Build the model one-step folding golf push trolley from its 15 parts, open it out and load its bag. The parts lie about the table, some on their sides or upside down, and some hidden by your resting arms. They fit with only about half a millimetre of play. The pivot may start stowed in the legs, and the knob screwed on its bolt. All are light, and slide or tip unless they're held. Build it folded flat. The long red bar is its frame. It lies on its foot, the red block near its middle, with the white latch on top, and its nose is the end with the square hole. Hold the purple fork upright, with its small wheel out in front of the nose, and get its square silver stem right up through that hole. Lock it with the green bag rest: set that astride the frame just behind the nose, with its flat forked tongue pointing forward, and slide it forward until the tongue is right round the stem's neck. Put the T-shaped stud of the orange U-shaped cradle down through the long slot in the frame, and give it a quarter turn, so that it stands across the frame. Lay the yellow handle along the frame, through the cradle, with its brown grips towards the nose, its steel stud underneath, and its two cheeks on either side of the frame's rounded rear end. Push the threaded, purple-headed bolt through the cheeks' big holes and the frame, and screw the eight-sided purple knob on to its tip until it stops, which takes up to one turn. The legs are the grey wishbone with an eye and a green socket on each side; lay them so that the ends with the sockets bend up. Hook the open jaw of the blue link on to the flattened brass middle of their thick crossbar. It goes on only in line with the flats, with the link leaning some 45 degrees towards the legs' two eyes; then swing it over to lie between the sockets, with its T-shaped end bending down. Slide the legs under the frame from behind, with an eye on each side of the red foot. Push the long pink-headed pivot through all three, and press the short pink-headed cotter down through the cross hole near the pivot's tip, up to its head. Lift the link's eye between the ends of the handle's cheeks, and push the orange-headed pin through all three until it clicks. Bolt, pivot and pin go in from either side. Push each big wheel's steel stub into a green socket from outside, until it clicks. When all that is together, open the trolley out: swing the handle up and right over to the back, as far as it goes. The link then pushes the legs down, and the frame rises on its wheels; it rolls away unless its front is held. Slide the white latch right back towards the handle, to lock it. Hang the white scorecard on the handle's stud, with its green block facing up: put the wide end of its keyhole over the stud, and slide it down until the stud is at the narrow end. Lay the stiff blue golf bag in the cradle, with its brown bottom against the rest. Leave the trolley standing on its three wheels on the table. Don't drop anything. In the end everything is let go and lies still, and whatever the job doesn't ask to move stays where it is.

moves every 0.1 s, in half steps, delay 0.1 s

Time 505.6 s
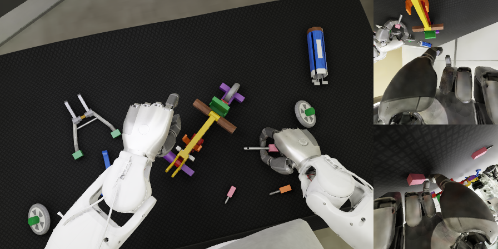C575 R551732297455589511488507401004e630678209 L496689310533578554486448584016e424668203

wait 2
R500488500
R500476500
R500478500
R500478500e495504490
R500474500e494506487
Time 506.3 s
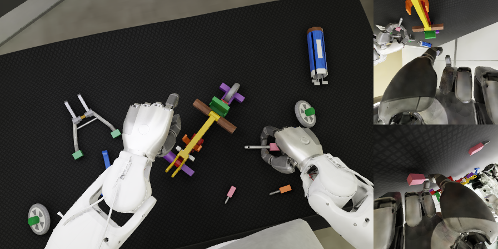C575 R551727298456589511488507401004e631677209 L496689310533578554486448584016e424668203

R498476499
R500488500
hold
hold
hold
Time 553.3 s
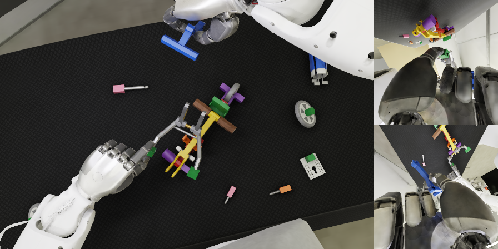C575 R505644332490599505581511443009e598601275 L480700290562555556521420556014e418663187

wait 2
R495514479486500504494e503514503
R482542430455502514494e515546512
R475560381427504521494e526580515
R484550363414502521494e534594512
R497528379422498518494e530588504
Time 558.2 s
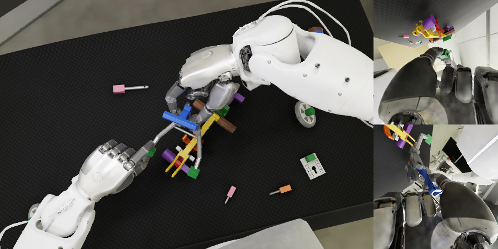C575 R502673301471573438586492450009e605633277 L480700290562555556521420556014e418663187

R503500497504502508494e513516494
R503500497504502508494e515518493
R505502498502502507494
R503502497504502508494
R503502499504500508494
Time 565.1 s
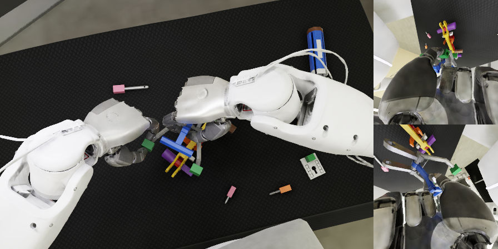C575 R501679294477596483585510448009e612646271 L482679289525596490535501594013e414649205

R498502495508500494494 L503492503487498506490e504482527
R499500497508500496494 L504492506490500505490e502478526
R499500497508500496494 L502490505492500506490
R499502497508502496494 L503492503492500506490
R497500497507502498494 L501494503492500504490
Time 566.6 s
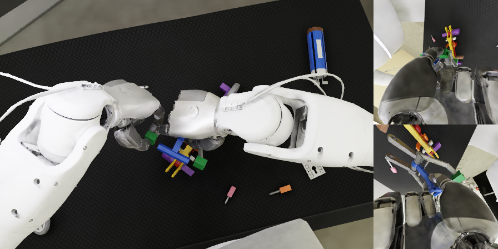C575 R500681293486599500585512449009e610645272 L484674292515593468531527591013e417637220

Le499476508
Le496476501
hold
hold
hold
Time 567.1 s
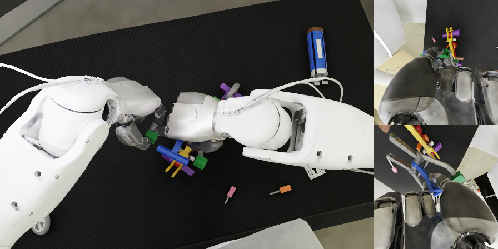C575 R500681292487599502585512449009e610645273 L484673292514593466531528591013e417634221

hold
hold
hold
hold
R500500500500500500514
R500500500500500500512
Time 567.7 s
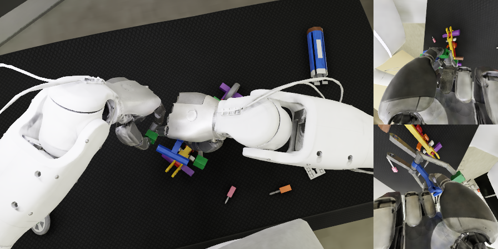C575 R500681292487599502585512449009e610645273 L484673292513593466531528591013e417634221

R500500500500500500508
hold
hold
hold
R502488501
R504476499
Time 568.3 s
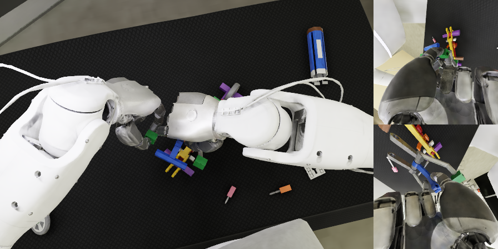C575 R499680292487599502585513449016e610645273 L484673292513593466531529591013e417634221

R504474499
R504474499
R504474499
R506474502
R504486501
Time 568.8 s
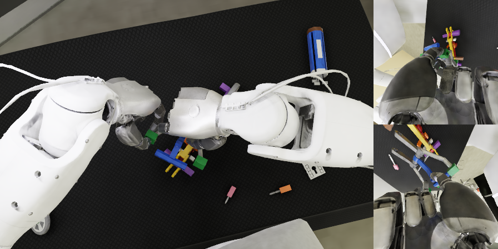C575 R501672292487599502585513449016e610642273 L484673292513593466531529591013e417634221

hold
hold
hold
R515500518494502498500e508484501
R547494561485504499500e530446498
R573476595484506505500e546424490
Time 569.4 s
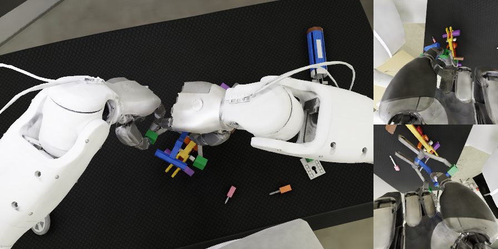C575 R505672298487599496585509448016e613638273 L484673292513593466531529591013e417634221

R566468584489508507500e538440488
R531480538497504503500e517474493
R506494506
hold
hold
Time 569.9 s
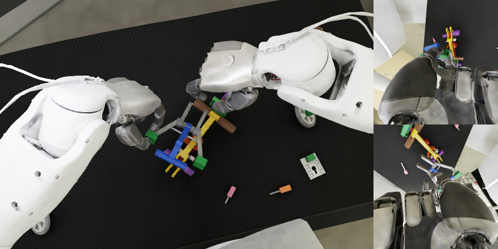C575 R513668308484598492583509445016e617630272 L484673292513593466531529591013e417634221

hold
R499518508497502501500e497504501
R503566528490502505500e490508505
R516622546484504505500e482514509
R537654557484506503500e477518511
R557656556491506501500e476518509
R565630546e480516508
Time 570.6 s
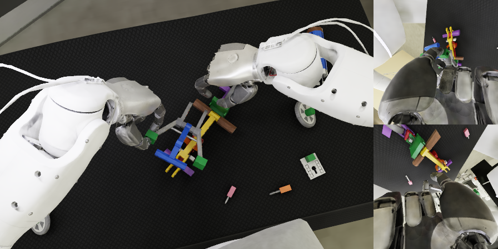C575 R521699321480596482580505440016e614632274 L484673292513593466531529591013e417634221

R548580527e486510504
R518528510e493504502
R502504501
hold
hold
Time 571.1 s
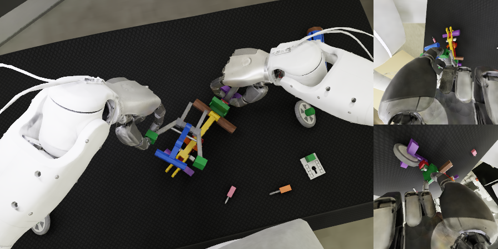C575 R527709324481597482580505440016e612634274 L484673292513593466531529591013e417634221

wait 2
R498504499501500498540
R496508499499500497540
R494510498499498497524
R495510496499498497510
R497512497
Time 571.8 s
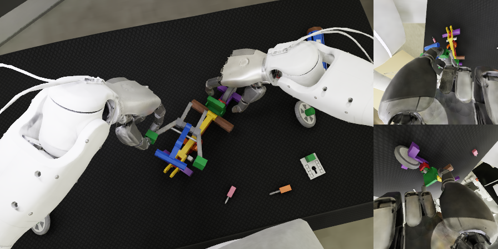C575 R526711324482597482580504440061e610635275 L484673292513593466531529591013e417634221

R497512497
R497512497499500497500
R496510499
R497510497498498499500
R496510499
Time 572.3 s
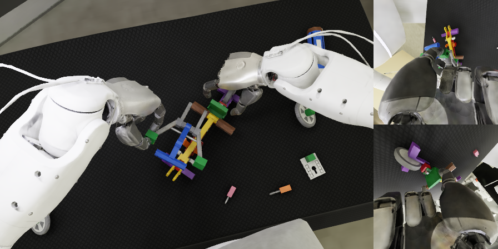C575 R526714324483597481580502441062e609636275 L484673292513593466531529591013e417634221

R494510498498500499500
R495510496497500497500
R497510497
R497510497
R499508497
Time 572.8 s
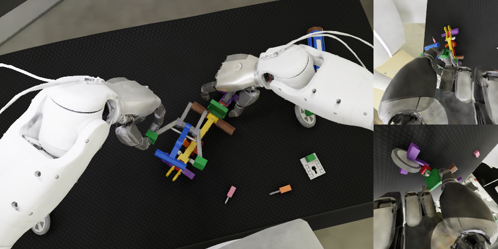C575 R525716323485597479580500441062e607637276 L484673292513593466531529591013e417634221

R498508499
R498506499
R499506497
R499506497
R498508499
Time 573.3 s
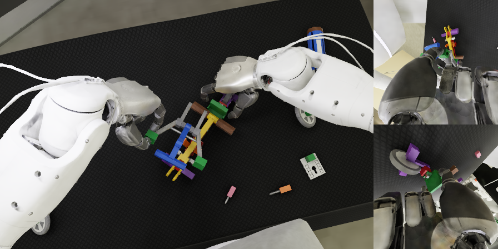C575 R524718322484597479580500441062e606638276 L484673292513593466531529591013e417634221

R498508499
R499506497
R501506498
hold
Re495492502
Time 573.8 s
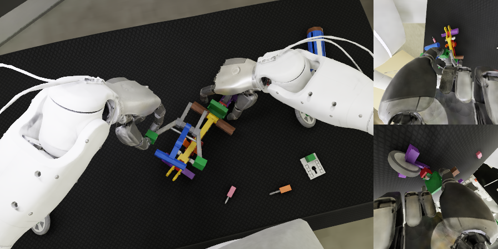C575 R524719322484597479580500441062e606638276 L484673292513593466531529591013e417634221

R499500502500500500460e495490502
R497498501502500501460
R498500499502500501460
R500500500500500500460
R500500500500500500460
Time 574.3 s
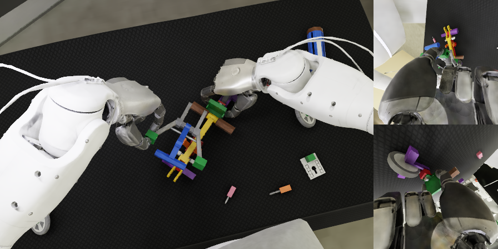C575 R524719322484597480580500440045e605638276 L484673292513593466531529591013e417634221

R500502500
R500504500
R500506500
R500506500
R501506498
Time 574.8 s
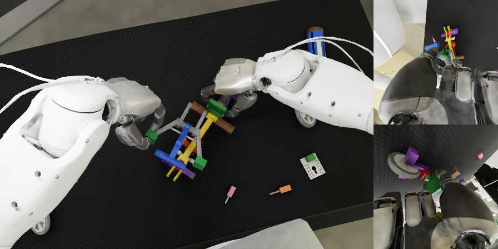C575 R524720323484597480580501441045e605638276 L484673292513593466531529591013e417634221

R501506498
R501504498
R503504499
R503506499
R503506499
R503504499
R503504499
R503506499
R503506499
R503504499
R503504499
R503506499
R503506499 L499502502e499498497
R503504499 L496508501503500499490e496494494
R503504499 L489516501504500499490e491488489
R503506499 L481524500506500502490e488480485
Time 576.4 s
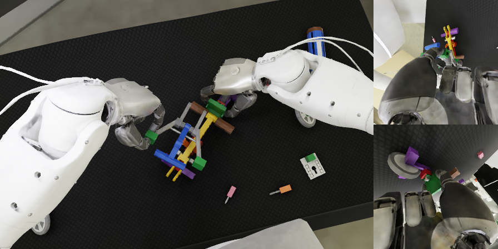C575 R524720323484597480580501441045e605638276 L483675292514594468531527591013e416632220

R503506499 L473528497508500503490e486476478
R503504499 L466534495508502501490e484474473
R503504499 L459538490509502499490e483470469
R503506499 L453540484510502497490e481470462
R503506499 L448542478510504497490e483472458
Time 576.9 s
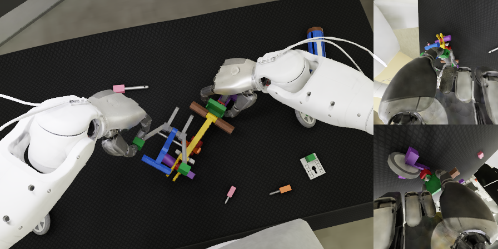C575 R524720323484597480580501441045e605638276 L473685290514596475533519592013e412626212

R503504499 L447542471510506495490e484474454
R503504499 L447542463511506493490e483476450
R503506499 L449540453511506493490e487480447
R503506499 L453538446510506491490e487484445
R503504499 L461536442509508486490e490490448
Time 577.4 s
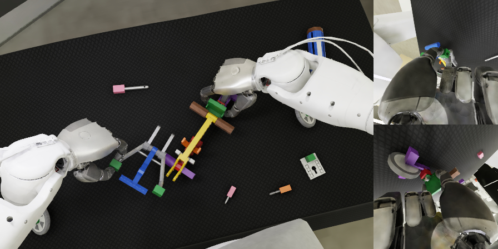C575 R524720323484597480580501441045e605638276 L460697278519597483540508591013e408620199

R503504499 L470532441509508486490e492494449
R503506499 L478528440509508486490e494498451
R503506499 L489524441510508484490e497500454
R503504499 L495520446509506486490e497502459
R503504499 L500516451508506488490e499504466
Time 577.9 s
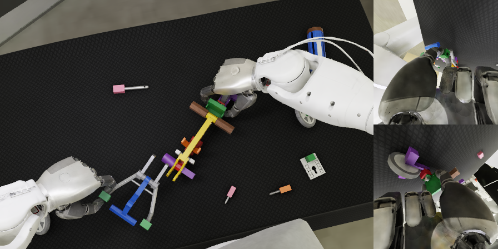C575 R524720323484597480580501441045e605638276 L456704262532594489547494588013e406619187

R503506499 L503512461508506488490e499506472
R503506499 L503508472505504491490e500506481
R503504499 L501506484e499502489
R503504499 L499502496e499500496
R503506499
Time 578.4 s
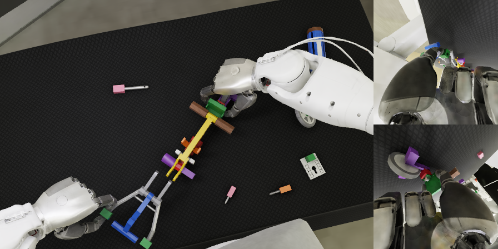C575 R524720323484597480580501441045e605638276 L456706256537592492549488586013e406620184

R503506499
R503504499
R503504499
R503506499
R503506499
R503504499
R503504499
R503506499
R503506499
R503504499
R503504499
R503506499
R503506499 L498516499e499498515
R503504499 L496554501e501498551
R503504499 L500582500e503504577
R503506499 L508568496e505510565
R503506499 L508528496e503506528
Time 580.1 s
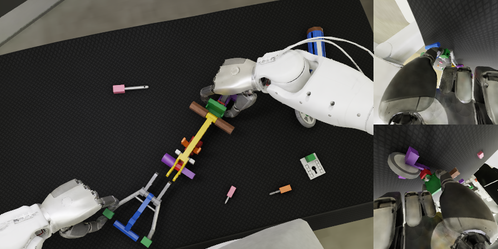C575 R524720323484597480580501441045e605638276 L456719256537593492549488586013e407620192

R503504499 L502504501
R503504499
R503506499
R503506499
R503504499
R503504499
R503506499
R503506499
R503504499
R503504499
R503504499
R503504499
R503506499
R503506499 L505502491499498496490
R503504499 L511502481498496493490
R503504499 L511502474496494492490
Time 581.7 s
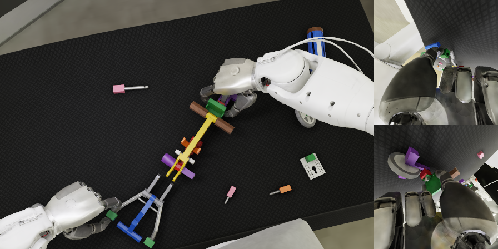C575 R524720323484597480580501441045e605638276 L457720254540591492547487587013e407621195

R503504499 L510502478497494490490
R503504499 L509508493497496497490
R503506499 L508512503496500501490
R503506499 L506512506495500502490
R503504499 L507514509
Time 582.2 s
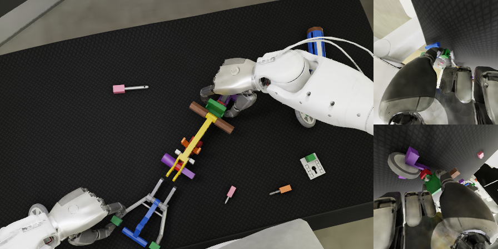C575 R524720323484597480580501441045e605638276 L459722252542590490544489589013e407622196

R503504499 L510508514e507494536
R503504499 L514502520e507494536
R503504499 L515500524
R503506499 L516502520
R503506499 L516502520
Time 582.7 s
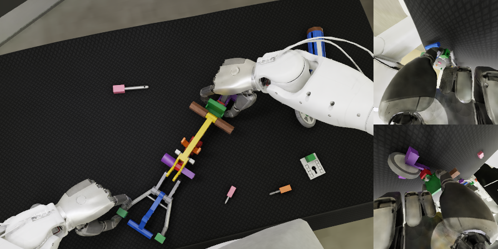C575 R524720323484597480580501441045e605638276 L463723258542590490544489589013e409622203

R503504499 L514502520
R503504499 L514502520
R503504499 L514502522
R503504499 L514500522
R503506499 L513500517
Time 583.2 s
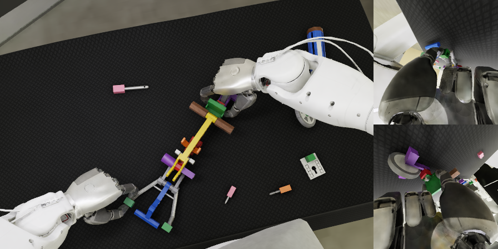C575 R524720323484597480580501441045e605638276 L467723264542590490544489589013e410622209

R503506499 L509502511
R503504499 L509502511
R503504499 L511502512
R504504499 L509504511
R503504499 L507504511
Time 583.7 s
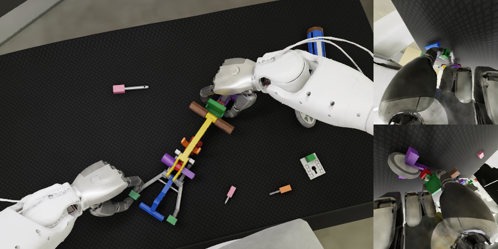C575 R524720323484597480580501441045e605638276 L469723268542590490544489589013e412623213

R503506499 L507502509
R503506499 L506502508501500498490
R503504499 L506502508
R503504499 L506502506
R503504499 L506502506
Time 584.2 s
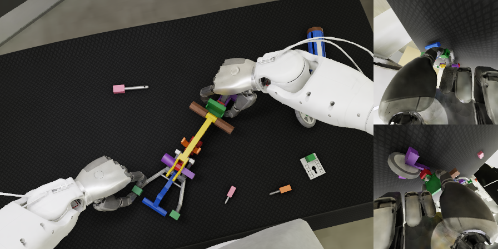C575 R524720323484597480580501441045e605638276 L471724270543590490544489589013e413624215

R503504499 L504500506
R504506499 L503500503
R503506499 L503502503502502501490
R503504499 L502502505
R503504499 L504502506
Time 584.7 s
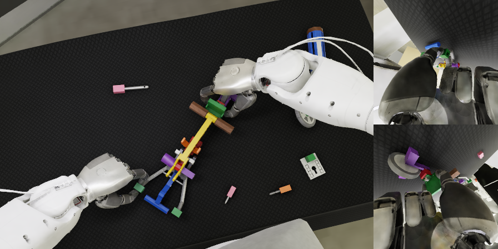C575 R524720323484597480580501441045e605638276 L472724272543590491544488589013e414624217

R503504499 L504502506
R504504499 L504500506
R504506499 L503500503
R503504499 L503502503501500498490
R503504499 L504502506
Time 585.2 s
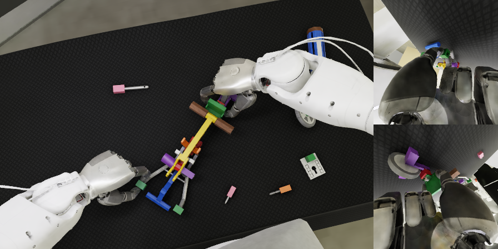C575 R524720323483597480580501441045e605638276 L473724273543590491544487589013e414625218

R504506499 L504502506
R503504499
R503504499
R504504499
R503504499
R503506499
R504504499
R503504499
R503504499
R503504499
R503504499
R504504499
R504504499
R503504499
R503504499
R503504499 L501500503
R503504499 L502500505
R503506499 L504498508
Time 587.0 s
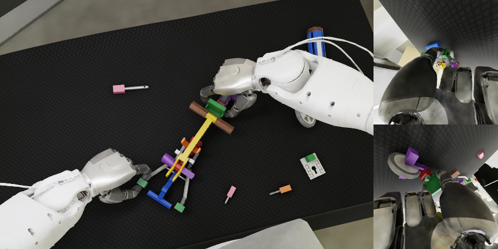C575 R524720323484597480580501441045e605638276 L474724275544590491545487589013e415625219

R503506499 L503498510499502497490
R503504499 L503500510
R503504499 L506500508
R504504499 L506500506
R504504499 L504500506
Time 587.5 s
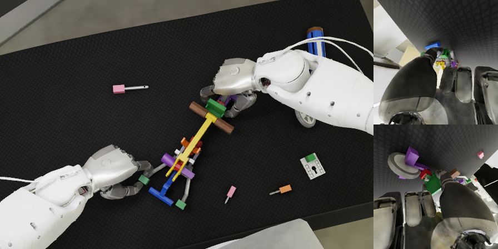C575 R524720323484597480580501441045e605638276 L475724277544589490545487588013e416626221

R503504499 L504500508
R503504499 L504500508
R503504499 L502500505
R503504499 L504498506
R503504499 L504498506
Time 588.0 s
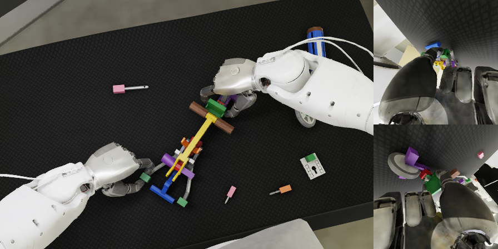C575 R524720323484597480580501441045e605638276 L476724278544589490545487588013e417626222

R503504499 L504500508
R503504499 L504500506
R503504499 L504500506
R503504499 L504500508
R503504499 L504500508
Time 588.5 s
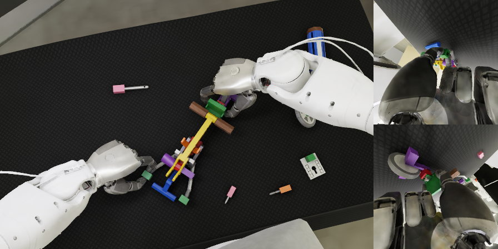C575 R524720323484597480580501441045e605638276 L477724280544589490545487588013e417627223

R503504499 L504500506
R503504499
R503504499
R503504499
R503504499
R503504499
R503504499
R503504499
R503504499
R503504499
R503504499
R503504499
R503504499
R503504499
R503504499 L497506497508500494490
R503504499 L496514494517502489490
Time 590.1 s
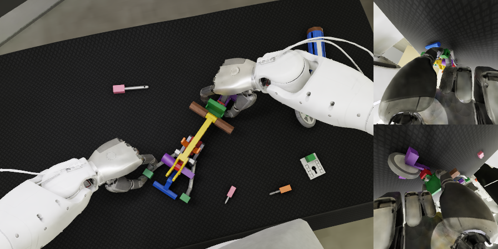C575 R524720323484597480580501441045e605638276 L477725280546588493545484588013e418628223

R504504499 L496514494514502490490
R504504499 L498510495511500493490
R503504499 L499510496510500495490
R503504499 L499510496508500494490
R503504499 L499506497506500496514
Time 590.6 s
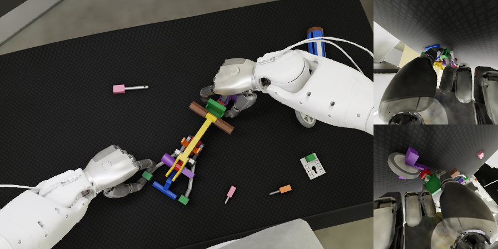C575 R524720323484597480580501441045e605638276 L477728279552585502544471585013e417633222

R503504499 L498502499503500499511e497510490
R503504499 L500500500500500500507e496506492
R503504499
R503504499
R503504499
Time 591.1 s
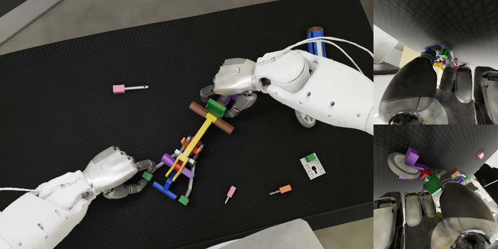C575 R524720323484597480580501441045e605638276 L476728279553585503543470585020e416634220

R503504499 L494490500
R503504499 L487480500
R503504499 L485478499
R503504499 L486478497
R503504499 L484476499
R503504499 L484478499e488494475
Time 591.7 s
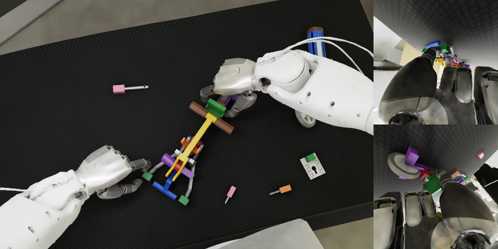C575 R524720323484597480580501441045e605638276 L473722279553585503543470585020e414631217

R503504499 L492488499e491500482
R503504499
R503504499
R503504499
R503504499
R503504499
R503504499
R503504499
R504504499
R503504499
R503504499
R503504499
R503504499
R503504499 L496504511499498502500e502502505
R503504499 L489512543496492511500e509504518
